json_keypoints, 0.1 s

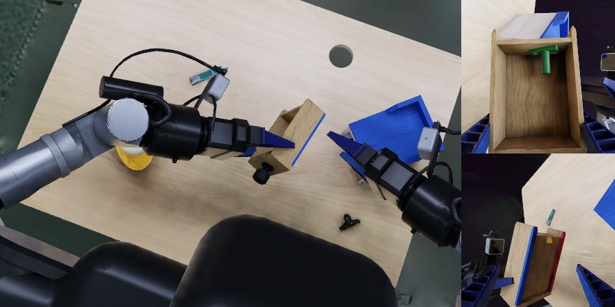R 350 -85 204, 40 81 -43, -9 -44 -89, 88. L 314 12 177, 30 -86 -41, 15 -38 91, 88. Camera 118 24 1226, 15 6 -99, 35 -94 0
{"right": {"points": [302.8, -182.5, 256.2, 355.0, -61.9, 252.3, 345.8, -109.1, 156.0]}, "left": {"points": [278.8, 115.8, 226.6, 322.2, -8.4, 226.7, 306.3, 33.0, 128.2]}}

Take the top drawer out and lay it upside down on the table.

{"right": {"points": [290.0, -164.5, 248.4, 352.1, -47.2, 258.1, 330.4, -83.3, 151.1]}, "left": {"points": [269.7, 121.5, 227.8, 327.0, 5.3, 232.3, 304.0, 31.6, 140.9]}}
